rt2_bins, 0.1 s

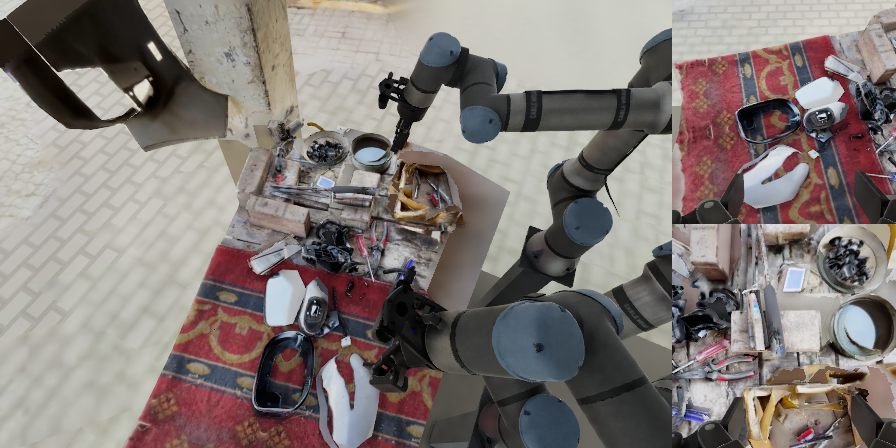R 556 -251 336, 20 0 -98, 20 -98 4, 87. L 373 333 483, 49 1 -87, 2 -100 0, 88. Camera 361 503 1122, 24 -46 -85, -89 -45 0

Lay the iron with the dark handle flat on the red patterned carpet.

0 140 134 103 127 135 133 0 128 128 128 128 128 128 0
